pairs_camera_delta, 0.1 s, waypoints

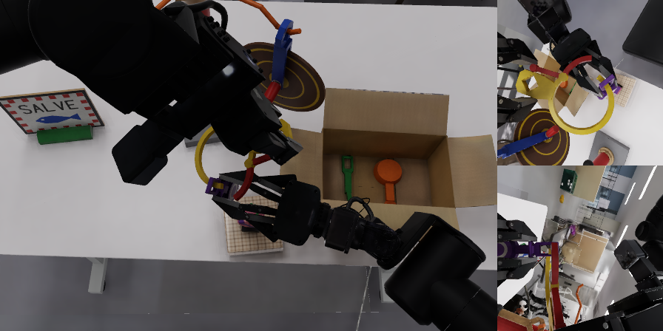R -30 34 662, -95 -30 7, 30 -95 3, 24. L 38 -39 591, 49 21 85, -43 -79 44, 49. Camera 861, 0 -40 -91

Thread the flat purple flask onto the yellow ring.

R: position x=-3 y=+2 z=-1 rotation rx=+0.1 ry=-0.4 rz=+1.0 grip=-24 | L: position x=-1 y=+1 z=+1 rotation rx=+0.1 ry=-0.2 rz=+0.2 grip=-46
